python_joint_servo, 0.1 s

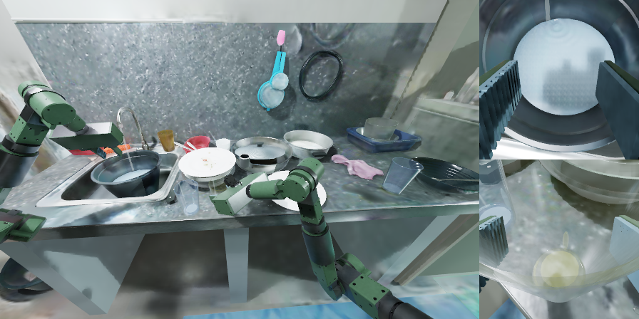R joints 144 -105 -115 -106 24 102 4, 537 67 70, 56 60 -56, 73 -68 0, 66. L joints -152 -56 121 -111 -41 120 -49, 665 489 151, 53 13 -84, 24 -97 0, 48. Torso joints 567. Base. Head 0 31. Camera 134 1 445, 85 1 -52, 1 -100 -1
right.servo_j([2.513, -1.833, -2.005, -1.846, 0.416, 1.779, 0.065])
right.gripper.move(0.066)
left.servo_j([-2.659, -0.983, 2.106, -1.934, -0.715, 2.100, -0.862])
left.gripper.move(0.048)
torso.move(0.567)
base.move(0.000, 0.000, 0.000)
head.move(0.000, 0.549)

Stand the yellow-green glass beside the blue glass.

right.servo_j([2.513, -1.833, -2.004, -1.846, 0.416, 1.779, 0.063])
right.gripper.move(0.036)
head.move(0.000, 0.546)
